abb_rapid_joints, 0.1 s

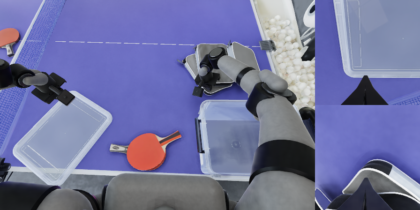R joints -60 20 -70 -49 -41 -33 -80, 491 -234 47, -14 -43 -89, 47 76 -45, 0. L joints -84 78 -93 -86 -10 -30 -56, 338 411 188, 1 0 -100, -87 50 -1, 0. Camera 49 12 775, 42 2 -91, 4 -100 0
T_ROB_R: MoveAbsJ [-59.6,20.4,-69.5,-48.7,-40.8,-32.6,-80.1], vmax, fine, tool0;
T_ROB_R: g_MoveTo 0.0;
T_ROB_L: MoveAbsJ [-83.6,78.1,-93.5,-86.3,-10.0,-29.9,-56.1], vmax, fine, tool0;
T_ROB_L: g_MoveTo 0.0;

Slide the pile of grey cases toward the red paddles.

T_ROB_R: MoveAbsJ [-59.3,19.4,-72.0,-52.3,-37.5,-20.6,-82.1], vmax, fine, tool0;
